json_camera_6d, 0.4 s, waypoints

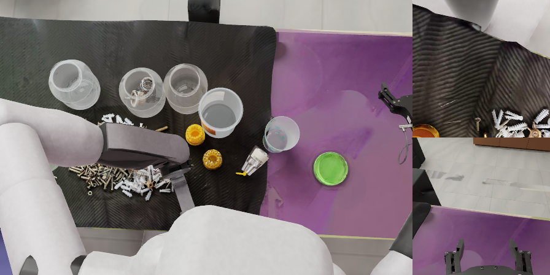R 431 -112 1088, -8 -72 69, 100 -9 2, 70. L -75 87 1261, 0 17 99, -94 34 -6, 3. Camera 1270, 0 -17 -99
{"right": {"position": [0.431, -0.112, 1.088], "rotation": [-0.050, -0.688, -0.724, 0.996, -0.092, 0.019], "gripper": 0.070}, "left": {"position": [-0.075, 0.087, 1.261], "rotation": [0.341, 0.926, -0.160, -0.940, 0.336, -0.057], "gripper": 0.003}}

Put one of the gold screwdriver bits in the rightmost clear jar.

{"right": {"position": [0.431, -0.112, 1.088], "rotation": [-0.050, -0.688, -0.724, 0.996, -0.092, 0.019], "gripper": 0.070}, "left": {"position": [-0.064, -0.018, 1.161], "rotation": [0.078, 0.984, -0.163, -0.997, 0.077, -0.014], "gripper": 0.001}}
